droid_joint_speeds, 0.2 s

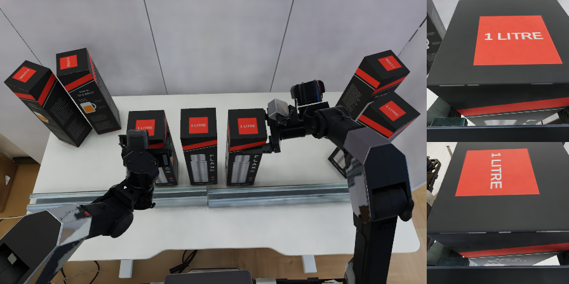R joints 11 127 -93 26 72 -56, 395 -95 253, 0 96 -27, 100 1 0, 84. L joints -37 106 -43 -44 36 -12, 399 149 252, 96 1 -27, 1 -100 -1, 87. Camera 21 -11 891, 49 0 -87, -3 -100 -1

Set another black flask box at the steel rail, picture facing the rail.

[0.01, 0.00, -0.03, 0.04, -0.01, -0.03, 0.00, 0.00, -0.02, -0.05, 0.11, -0.01, -0.02, 0.00]
